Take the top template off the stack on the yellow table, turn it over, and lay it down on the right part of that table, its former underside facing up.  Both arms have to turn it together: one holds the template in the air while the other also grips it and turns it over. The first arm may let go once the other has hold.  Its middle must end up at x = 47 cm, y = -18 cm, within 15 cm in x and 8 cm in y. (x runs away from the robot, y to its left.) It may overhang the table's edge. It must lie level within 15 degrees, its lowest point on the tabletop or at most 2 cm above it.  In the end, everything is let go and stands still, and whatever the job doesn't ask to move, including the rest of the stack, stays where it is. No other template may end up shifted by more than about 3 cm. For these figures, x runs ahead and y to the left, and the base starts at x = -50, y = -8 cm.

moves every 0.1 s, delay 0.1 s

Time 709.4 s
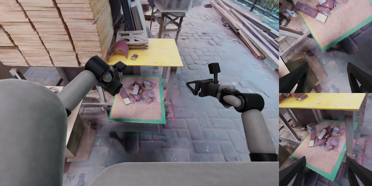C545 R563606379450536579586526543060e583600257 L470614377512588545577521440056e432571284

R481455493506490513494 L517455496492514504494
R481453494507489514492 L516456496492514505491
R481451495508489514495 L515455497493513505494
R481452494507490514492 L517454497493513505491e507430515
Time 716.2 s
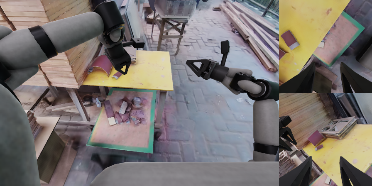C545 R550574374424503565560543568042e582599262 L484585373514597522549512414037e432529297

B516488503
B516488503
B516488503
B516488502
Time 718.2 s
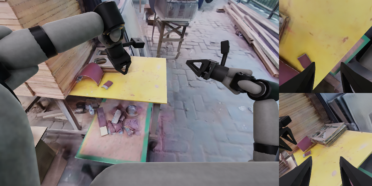C545 R550574374424503565560543568042e582599262 L484585373514597522549512414037e432529297

B516488503
B517488503
B517489502
B517489502
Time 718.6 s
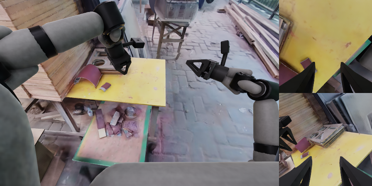C545 R550574374424503565560543568042e582599262 L484585373514597522549512414037e432529297

B516489503
B516488503
B516488503
B516488502
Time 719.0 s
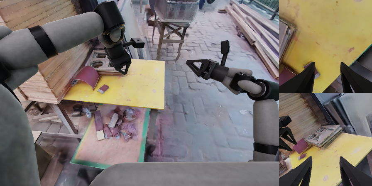C545 R550574374424503565560543568042e582599262 L484585373514597522549512414037e432529297

B516488502
B516488502
B516488503
B517488503
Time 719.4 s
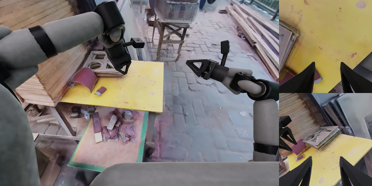C545 R550574374424503565560543568042e582599262 L484585373514597522549512414037e432529297

B517488502
B517488502
B516488503
B516488503
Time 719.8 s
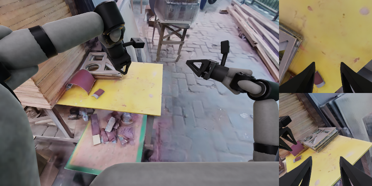C545 R550574374424503565560543568042e582599262 L484585373514597522549512414037e432529297

B516488503
B516488502
B516488502
B516489502
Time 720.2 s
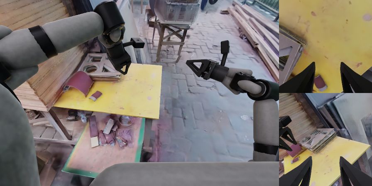C545 R550574374424503565560543568042e582599262 L484585373514597522549512414037e432529297

B516489503
B516489503
B517488503
B517488502
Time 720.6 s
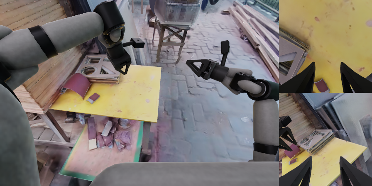C545 R550574374424503565560543568042e582599262 L484585373514597522549512414037e432529297

B517488502
B516488502
B516488503
B516488503
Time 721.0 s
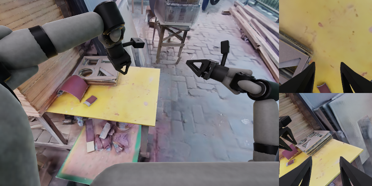C545 R550574374424503565560543568042e582599262 L484585373514597522549512414037e432529297

B516488503
B516488503
B516488502
B516488502
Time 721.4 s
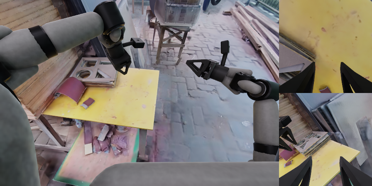C545 R550574374424503565560543568042e582599262 L484585373514597522549512414037e432529297

B516488502
B517488503
B517488503
B517488503
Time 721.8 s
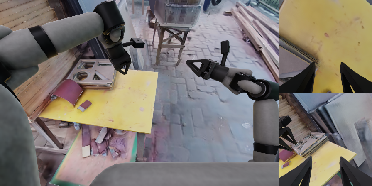C545 R550574374424503565560543568042e582599262 L484585373514597522549512414037e432529297

B516488502
B516489502
B516489503
B516489503
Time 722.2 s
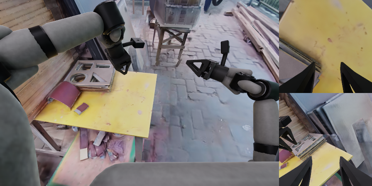C545 R550574374424503565560543568042e582599262 L484585373514597522549512414037e432529297

B516488503
B516488502
B512491501
B508494501
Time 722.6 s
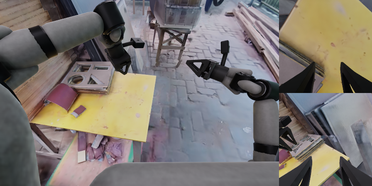C545 R550574374424503565560543568042e581599262 L484585373514597522549512414037e432529296

B504496501
hold
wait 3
L485500501498494500500
L470500503497489500500
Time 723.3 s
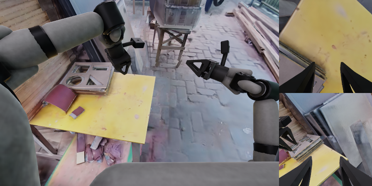C545 R550574374424503565560543568042e582599262 L483585373514597522550512414037e432529296

L464501503497487500500
L463504500495486500500
L463504500495484499500
L471502501496487499500
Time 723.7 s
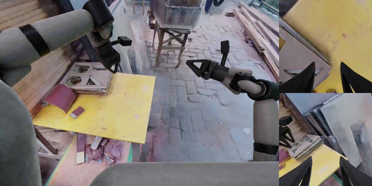C545 R550574374424503565560543568042e582599262 L470585375510598520564509424037e430529295

L470503501496486500500e499493498
L467504501495483500500e501493500
L476500502498489501500
L482497503499489500500
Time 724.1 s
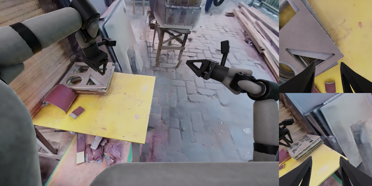C545 R550574374424503565560543568042e582599262 L457587374506599515579504439037e430528295

L479500502497485500500
L473503503495481500500e509495507
L477508500494483500500
L489501502498490500500
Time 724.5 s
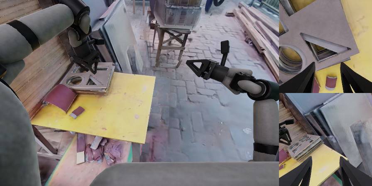C545 R550574374424503565560543568042e582599262 L447589375503599510590501457037e432528297

L493497503499490500500
L491501501497487500500e513490508
L489501502497488501500
L495500503498490500500
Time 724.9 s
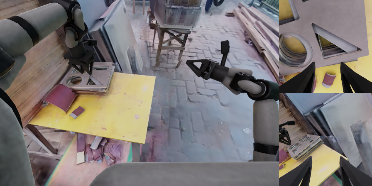C545 R550574374424503565560543568042e582599262 L442590375502600506596500474037e436526299

L498500503498490500500
L496502501497489500500
L498500501499492500500
L501500502498490500500e520487508
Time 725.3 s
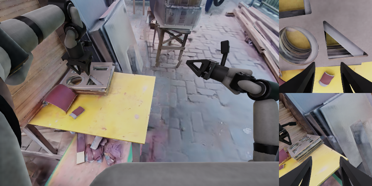C545 R550574374424503565560543568042e582599262 L440591375501600503599500488037e441525303

L499503502497486500500e531485512
L501501503498490500500
L506497504
L504497503
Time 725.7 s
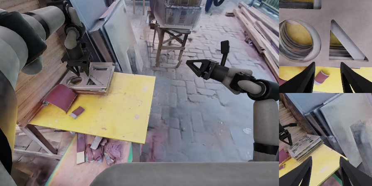C545 R550574374424503565560543568042e582599262 L439593376501600500600499503037e448521306

hold
hold
hold
hold
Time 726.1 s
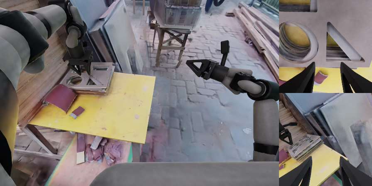C545 R550574374424503565560543568042e582599262 L440592376501600500600499502037e449521306

L499502501
L498505503
L499506503
L502509501e507501503
L504508503e509499503
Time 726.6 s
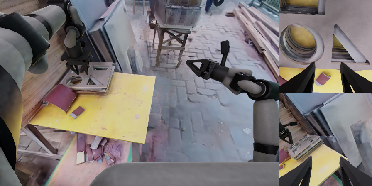C545 R550574374424503565560543568042e582599262 L437593377500600500600500503037e449523307

L502504505
L502503505501501499500
L501508502
L502509501e507500502
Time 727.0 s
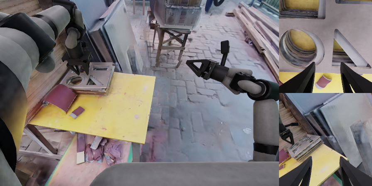C545 R550574374424503565560543568042e582599262 L437594378499600501600501502037e451524308

L502507502e510497502
L502506503501501500500
L502502505
L500504502
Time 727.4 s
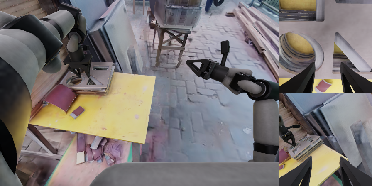C545 R550574374424503565560543568042e582599262 L437598379500600500600500501037e453524309

L500506502e509499503
L502508501e511498503
L503507501
L504505503
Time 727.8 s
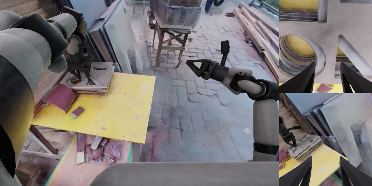C545 R550574374424503565560543568042e582599262 L436600379499600500600501502037e455524310

L502503502
L500504501
L500505501e510498503
L500506500e511498503
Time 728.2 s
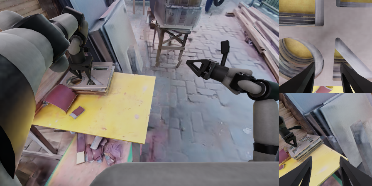C545 R550574374424503565560543568042e582599262 L437601380499600501600501501037e456524310

L504504500
L505500503
L504499503
L502500502
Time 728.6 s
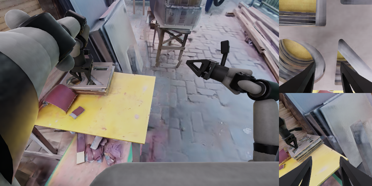C545 R550574374424503565560543568042e582599262 L436603379499600500600501501037e459524311

L501500502
L501499501
hold
hold
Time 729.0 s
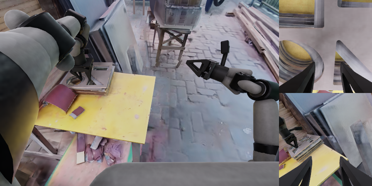C545 R550574374424503565560543568042e582599262 L437603380499600501600501501037e458524311

hold
hold
hold
hold
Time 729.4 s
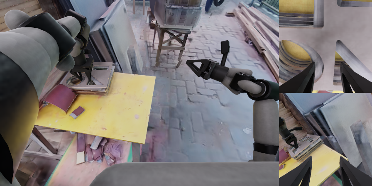C545 R550574374424503565560543568042e582599262 L437603380499600500600501501037e458524311

L500500500500501500462
L500500500500501500462
L501499501500500499477
L501499501500500499487
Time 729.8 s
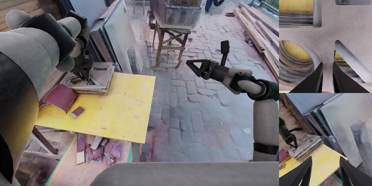C545 R550574374424503565560543568042e582599262 L437603379499600500600501500013e459524311

L500499501500500500487
L500500500500500500487
hold
hold
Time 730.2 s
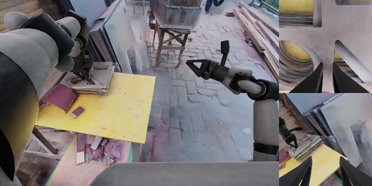C545 R550574374424503565560543568042e582599262 L437603379500600500600500501013e458525311

hold
hold
R485495500502496505500 L504487500
R470491501505492510500 L506475499501502499490
R473491500504493510500 L505474502
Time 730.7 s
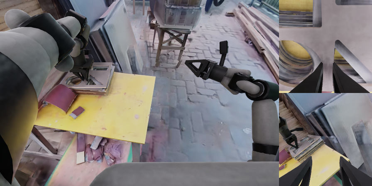C545 R547574374422499563556544570042e581600263 L437602378499600499600501500013e458523310

R481489501504495509500 L509473505505507495490
R480487501505494509500 L511477500505513492490
R474487500505492511500 L515472499507517489490e471473476
R477486501506493511500 L509467498508516490490e471471475
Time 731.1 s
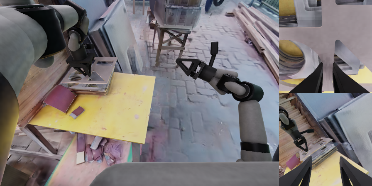C545 R538571374418487555544547577042e577601264 L443595378508600503599492486014e457516306

R478486501506493511500 L509469498507514491490
R478487501505493510500 L517473497506515490490
R480487501505493510500 L519476495506516490490
R481486501506492511500 L521476495507517491490
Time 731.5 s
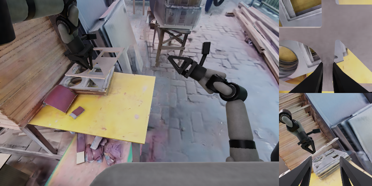C545 R529568374416472546530547583042e573601267 L449584377523597508591481464014e447507297

R482486500506492511500 L518476494507516491490
R482486500505493511500 L519477494506515491490
R483485500505493511500 L521479493506516491490
R483485500505493511500 L523480492506516491490
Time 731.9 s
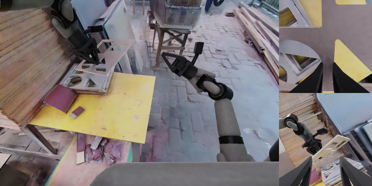C545 R522565374416458535515544588042e569601270 L458576375539592510577474442014e441502291

R485485500506493510500 L524480492506516491490
R486485500506493510500 L524481492506516492490
R487485501506493511500 L525483491506517491490e488499490
R487485500505492511500 L526484490506517491490e488502492
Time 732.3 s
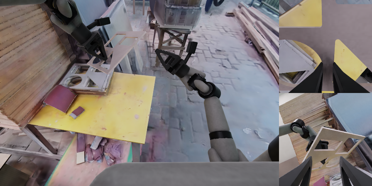C545 R516561375420445524500540592042e565600274 L469569372552585507558471424014e438499286

R492488500503495507500 L515490495504509494490
R495488500504496506500 L511495494502508496490
R494489500504496507500 L515493494503510495490
R492490500503496507500 L518491493504511494490
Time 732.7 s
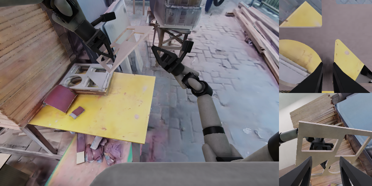C545 R513558375424437516490535593042e562598278 L476565369560580503543471415014e435500284

R495491499503497505500 L511494496502506496490
R498492500503497504500 L507497497501505497490
R497492500502497504500 L508496497502505497490
R497492500502498504500 L509496497502506497490
